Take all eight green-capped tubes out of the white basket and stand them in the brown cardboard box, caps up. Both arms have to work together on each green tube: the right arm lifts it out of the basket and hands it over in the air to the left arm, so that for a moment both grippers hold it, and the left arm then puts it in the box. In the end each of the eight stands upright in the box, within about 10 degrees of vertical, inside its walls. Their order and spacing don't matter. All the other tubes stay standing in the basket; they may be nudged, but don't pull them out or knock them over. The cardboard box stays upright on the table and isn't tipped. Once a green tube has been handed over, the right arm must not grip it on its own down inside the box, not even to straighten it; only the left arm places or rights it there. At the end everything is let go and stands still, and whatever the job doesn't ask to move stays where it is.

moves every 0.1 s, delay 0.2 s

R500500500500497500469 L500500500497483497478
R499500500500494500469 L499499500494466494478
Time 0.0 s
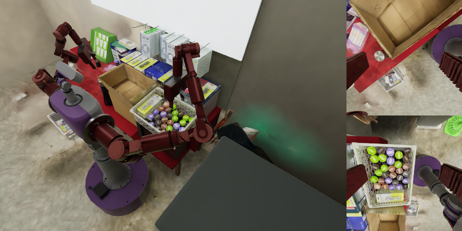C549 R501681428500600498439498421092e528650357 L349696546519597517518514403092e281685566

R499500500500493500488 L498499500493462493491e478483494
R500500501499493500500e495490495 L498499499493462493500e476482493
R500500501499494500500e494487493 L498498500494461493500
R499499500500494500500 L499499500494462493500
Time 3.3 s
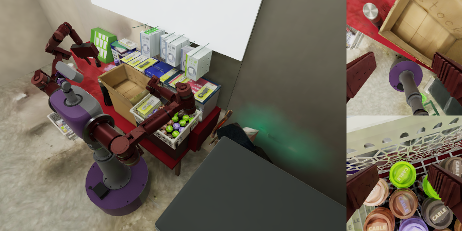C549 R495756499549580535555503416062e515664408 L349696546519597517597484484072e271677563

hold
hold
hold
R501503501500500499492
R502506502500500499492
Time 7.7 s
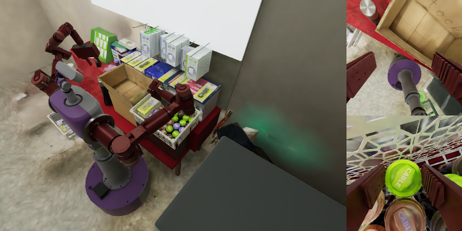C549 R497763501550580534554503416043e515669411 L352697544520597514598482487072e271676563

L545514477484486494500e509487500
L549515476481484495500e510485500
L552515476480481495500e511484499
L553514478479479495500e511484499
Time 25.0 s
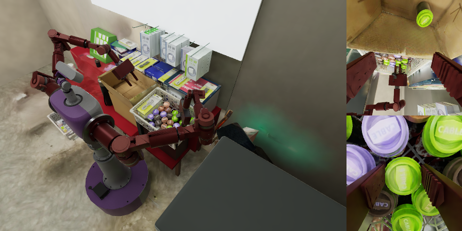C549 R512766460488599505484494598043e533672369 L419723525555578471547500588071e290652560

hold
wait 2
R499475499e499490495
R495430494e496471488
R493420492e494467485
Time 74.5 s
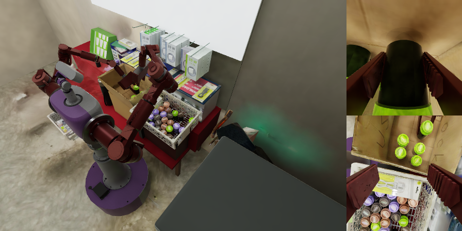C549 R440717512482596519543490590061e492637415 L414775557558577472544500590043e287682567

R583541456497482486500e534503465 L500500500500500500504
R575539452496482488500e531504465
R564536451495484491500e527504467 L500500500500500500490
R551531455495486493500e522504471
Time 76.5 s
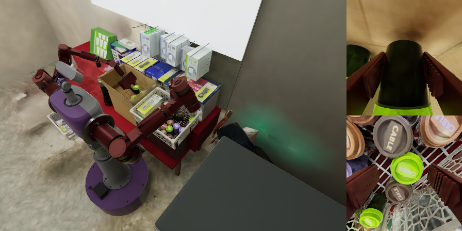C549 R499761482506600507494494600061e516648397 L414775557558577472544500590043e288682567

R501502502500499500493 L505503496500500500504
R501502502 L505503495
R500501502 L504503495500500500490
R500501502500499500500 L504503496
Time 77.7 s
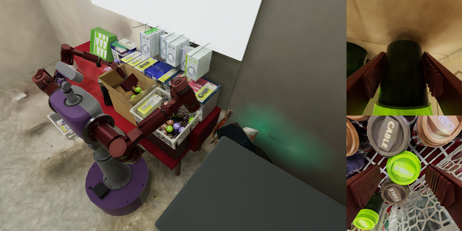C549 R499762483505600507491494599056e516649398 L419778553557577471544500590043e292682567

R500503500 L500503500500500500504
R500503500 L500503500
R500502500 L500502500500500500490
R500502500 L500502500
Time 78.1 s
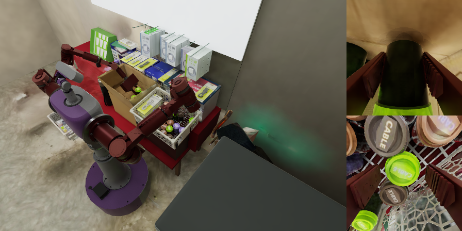C549 R499763484505600507491493599056e516649399 L419778552557577471544500590043e293682567

R501502500 L500502500500500500504
R501503500 L500502500
R500503500 L500503500500500500490
R500502500 L500503500
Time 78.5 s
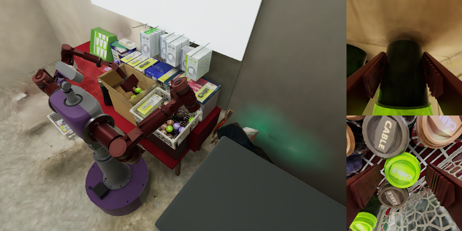C549 R499764484505600507491493599056e516650399 L419779553557577471544500590043e293683567

R500502500 L500502500500500500504
R500503500 L500502500
R500502500 L500502500500500500490
hold
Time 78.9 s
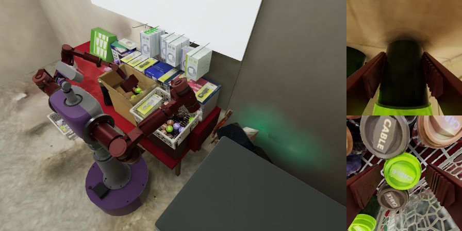C549 R499765484505600507491493599056e516650399 L419780553558577471544500590043e293683567

L500500500500500500504
hold
L500501500500500500490
R500500500500499500480 L500501500500500500528
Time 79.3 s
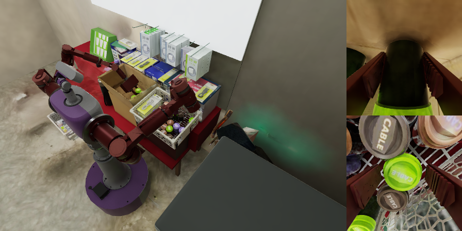C549 R499765484505600507491493599055e516650399 L419780553557577471544500590043e293683567

R500500500500499500480 L500500500500500500529
R500500500500500500491 L500500500500500500513
R500500500500500500492
R500500500500500500492
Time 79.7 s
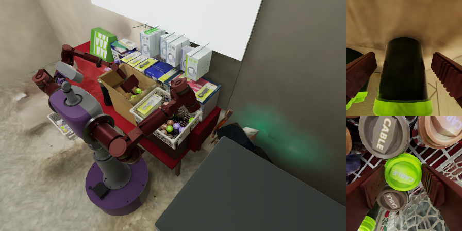C549 R499765484505600507491493599043e516650399 L419780553558577471544500590070e293683567

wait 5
L503489497500501500500e501495500
L509459489499504501500e504481499
L513424478500506502500e507462496
L510399466502509504500e507446492
L500389457504511506500e506438486
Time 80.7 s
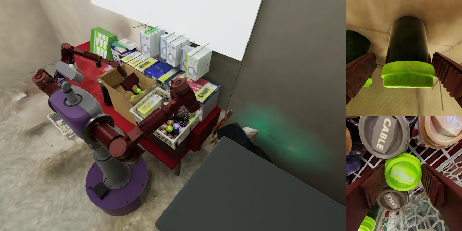C549 R499765484505600507491493599043e516650399 L421765548554578468548502588070e294675566

L488394454506510507500e502437481
L478410456508509507500e497442479
L475432465509507507500e496454480
L482459479506504504500e497472486
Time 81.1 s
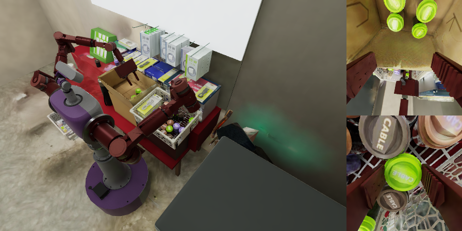C549 R499765484505600507491493599043e516650399 L417722529541585467560502580070e296653561

L493485492503501501500e498489494
L499497499
hold
hold
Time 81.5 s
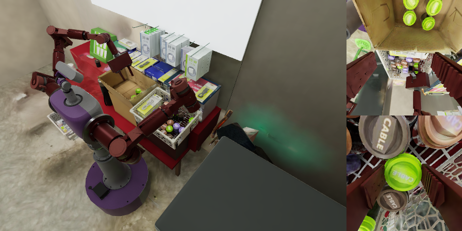C549 R499765484505600507491493599043e516650399 L413712524537588471563500578070e295644556

hold
R499475499e498488493
R495430494e493467478
R493420492e491462474
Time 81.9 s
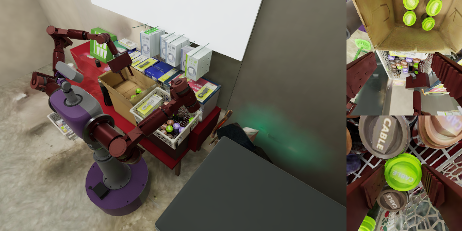C549 R499762483506600506491494599043e515648397 L413712524537588471563500578070e295644556

R496457496e495480486
R500490499
hold
hold
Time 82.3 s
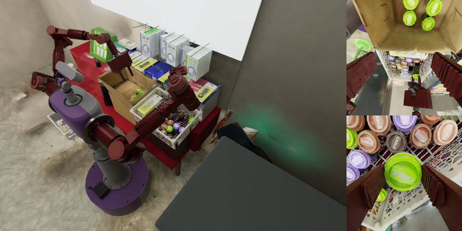C549 R497742482505600507491493599043e513639392 L413712524537588471563500578070e295644556

hold
R497498503500501500490e499500502
R490491512501504501490e494498508
R478483523503509502490e488496515
R466475532504513503490e482495522
R455470538504515504490e476494528
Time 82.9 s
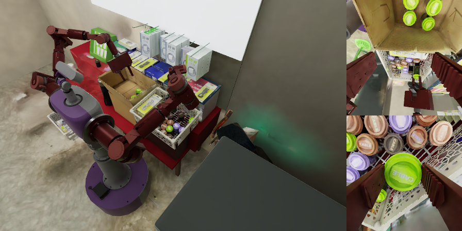C549 R493739486505600509498491600043e510639396 L413712524537588471563500578070e295644556

R444466541503517505490e470494532
R435464540503518507490e466495534
R428463537503519508490e464495533
R424465531501519509490e461496531
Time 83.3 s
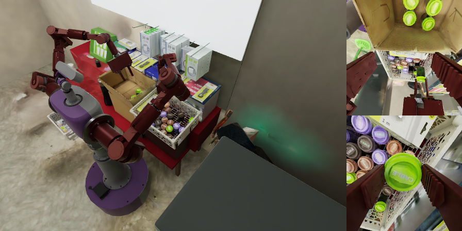C549 R471725503500599513525487596043e499636408 L413712524537588471563500578070e295644556

R422468525500517509490e460498529
R425472518499516509490e462499526
R432477512498514509490e465500521
R443482508497511507490e470501517
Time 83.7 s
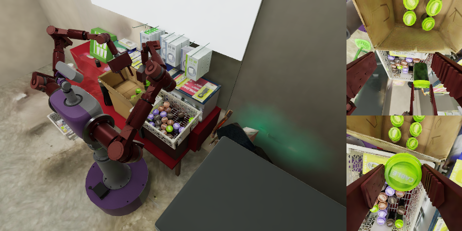C549 R440711514490598515552492585043e484635419 L413712524537588471563500578070e295644556

R457487504497508505490e477501513
R474493501499505503490e487500506
R490498500e496500502
R498499500
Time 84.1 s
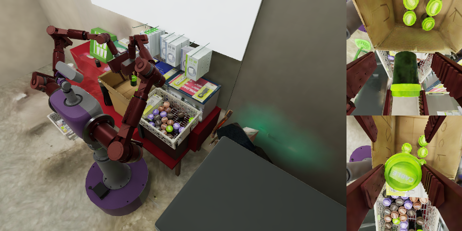C549 R422705516484598513562499578043e475636425 L413712524537588471563500578070e295644556

hold
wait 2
L507506493e509500500
L519516481e523499499
L521518478e526499499
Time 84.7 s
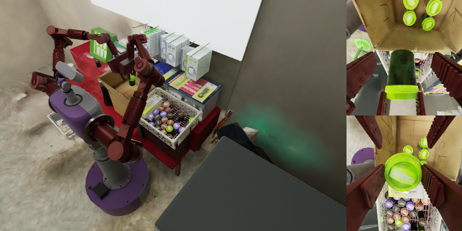C549 R421705516484598514563500577043e474635425 L414712523537588471562499578070e297644556

L511510488e515499499
L502503498
hold
hold
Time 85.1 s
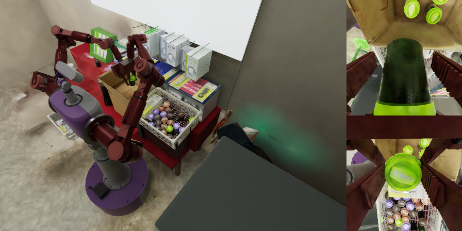C549 R421705516484598514563500577043e474635425 L419717517537588471563500578070e303643556

hold
L500500500500500500465
L500500500500500500465
L500500500500500500485
L500500500500500500493
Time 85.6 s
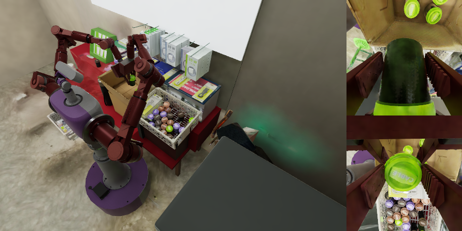C549 R421705516484598514563500577043e474635425 L419717517537588471563499578043e303643556

L500500500500500500493
L500500500500500500493
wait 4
R501498500500500500514
R500495500500500500514
R500496500500500500506
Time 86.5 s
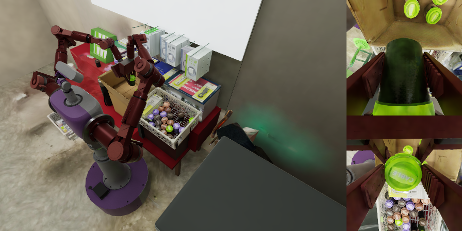C549 R421705516484598514563500577050e474635425 L419717517537588471563499578043e303643556

hold
hold
hold
L500503502499501500490e500503502
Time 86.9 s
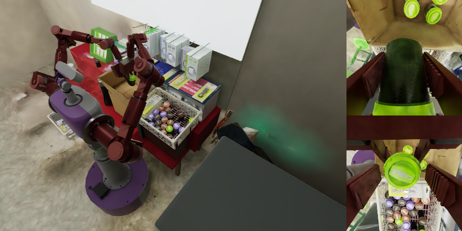C549 R421703516484598514564500577056e474635425 L419717517537588471563499578043e302645557

L500510508498503499490e498512506
L498522515496504498490e495524512
L496534522495505497490e492534516
L492544527494506497490e489542517
L487553529494507496490e485547516
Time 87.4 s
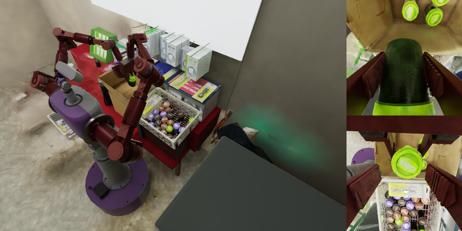C549 R421703516484598514564500577056e474635425 L419723521537586466567501574043e301650559

L482561530494507496490e481549514
L477566529495506496490e479549510
L472566525496504496490e477546507
L470562521496503497490e477541503
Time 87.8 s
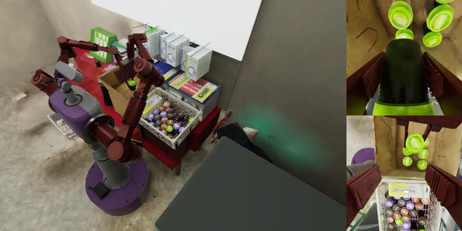C549 R421703516484598514564500577056e474635425 L413746534538581455575501566043e295669565

L471555516497503498490e481534501
L476543510498502499490e485525499
L484526505e491514499
L493510502e496505500
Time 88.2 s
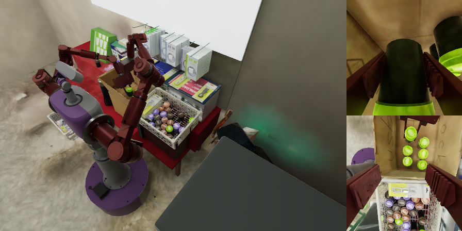C549 R421703516484598514564500577056e474635425 L400772542539577450579500561043e286685567

L499502501
hold
hold
hold
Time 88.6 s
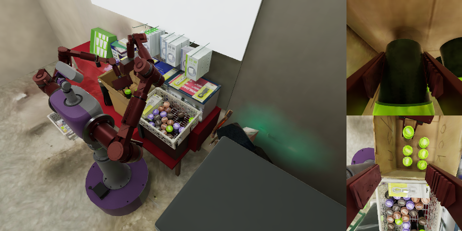C549 R421703516484598514564500577056e474635425 L398775543538577449579501561043e285687567

R505503500e503501499
R521510497501498497500e512500495
R541520492502496493500e523499488
R559530486502494491500e533498480
R573539477501493490500e540499474
R581546466500492489500e546501467
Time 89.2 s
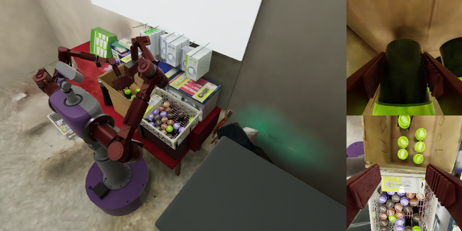C549 R432709514490598515559494580056e481635421 L398775543539577449579501561043e285687567

R582552454498490489500e548503461
R578557443497488491500e547505457
R569559433496487493500e545506452
R556558426495487495500e540508451
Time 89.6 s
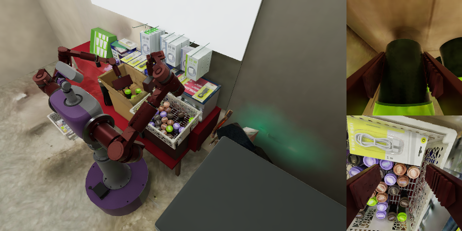C549 R465730498503599514545486588056e499635407 L398775543539577449579501561043e285687567

R541554424494487498500e534509453
R528548427495488500500e528510456
R516539437496490501500e522509462
R507528452497493501500e515507472
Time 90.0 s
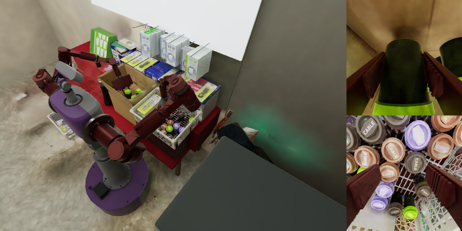C549 R486753467507599508526491596056e515638388 L398775543539577449579501561043e285687567

R503516471498496501500e508505483
R501506489e503502493
hold
hold
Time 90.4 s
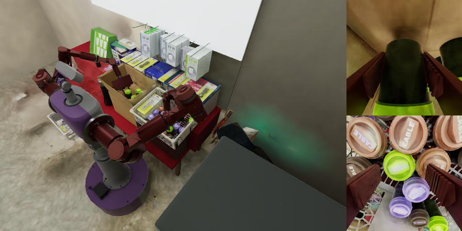C549 R489764450505600504517495598056e520641377 L398775543539577449579501561043e285687567

hold
hold
R500500500500500500460 L502501498
R500500500500500500460 L504502496500501500504
R500501500500500500476 L504503495500501500490
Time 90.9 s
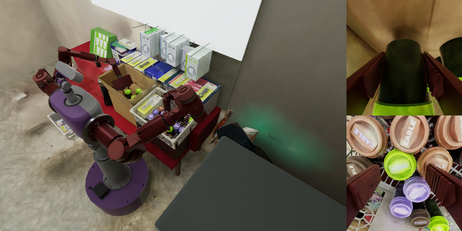C549 R489764450505600504517495598046e521641377 L398775543539577449579501561043e285687567

R500501500500500500491 L504503496500500500493
L503503497500500500493
L503503497500500500493
R500501500 L503502497
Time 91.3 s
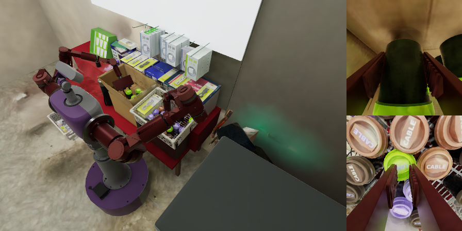C549 R489764450505600504517495598014e521641377 L400776542539577449579500561043e286688567

L503502497
L502502498
L502502498
L502502498
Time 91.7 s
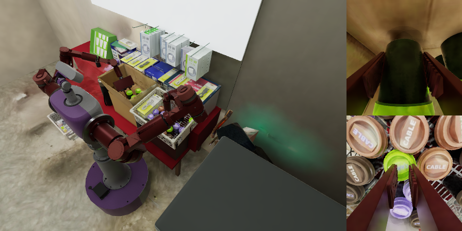C549 R489764450505600504517495599013e521641377 L402776541539577449579500561043e287688567

R500501500 L501501498
L501501498
L501502498
R500501501 L501501499
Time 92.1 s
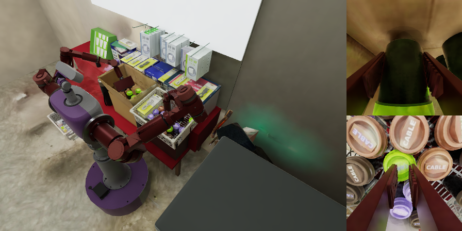C549 R489764450505600504516495599013e521641377 L402777540539577449579500561043e288688567

R499502501
R499502501
R500502501
R500503500
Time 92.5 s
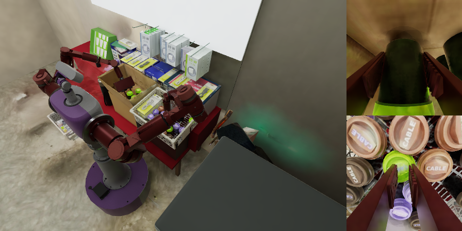C549 R489765450505600504516495599013e521642378 L403777540539577449579500561043e288688567

R500503500
R500503500
hold
hold
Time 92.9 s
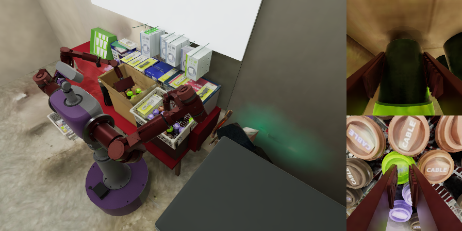C549 R489766450505600504516495599013e521642378 L403777540539577449579500561043e288688567

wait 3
R500503501501500500500
R501506501
R501504500
hold
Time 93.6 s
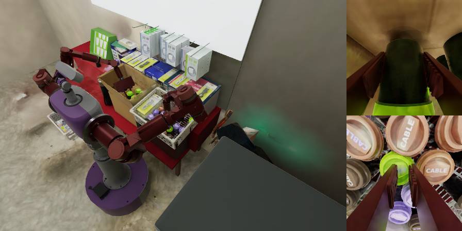C549 R489767451505600505516494598013e521642379 L403777540539577449579500561043e288688567

hold
R499501497
R499501495
R499500495
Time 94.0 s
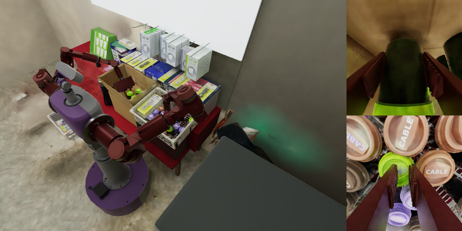C549 R489767451505600506516494598013e521643379 L403777540539577449579500561043e288688567

R499500495
R499501495
R499501496
R499500497
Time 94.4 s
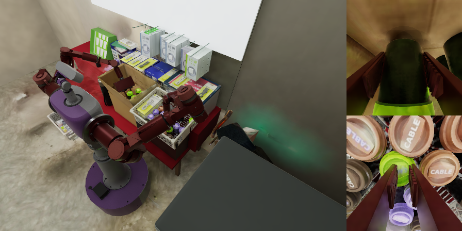C549 R489767450505600506516493598013e521642378 L403777540539577449579500561043e288688567

R499500497
R499501497
R499501497
R499500497
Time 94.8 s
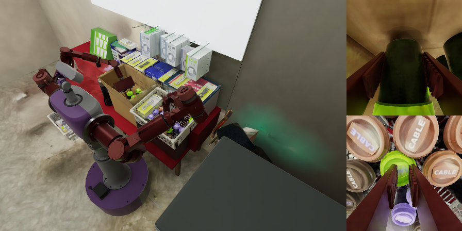C549 R488767449505600506516493599013e521642377 L403777540539577449579500561043e288688567

R499500497
R499501497
hold
hold
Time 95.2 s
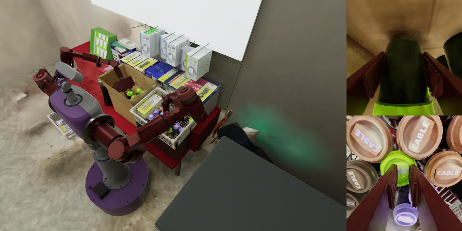C549 R488767448505600506516493599013e521642377 L403777540539577449579500561043e288688567

R500497499
R500493498
R500495499
hold
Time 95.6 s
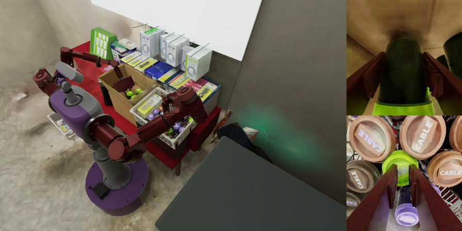C549 R488767446505600505516494598013e521642376 L403777540539577449579500561043e288688567

hold
hold
R500500501502500505538
R500499501503500510538
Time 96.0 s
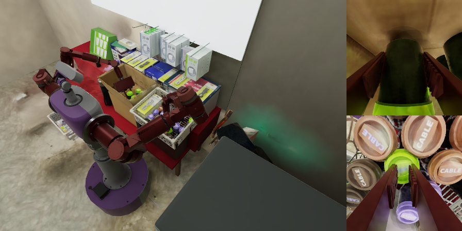C549 R488766446505600505516494598013e522642375 L403777540539577449579500561043e288688567

R501499501503500512517
R501500502503500512500
R501501501502501507500
R500502500
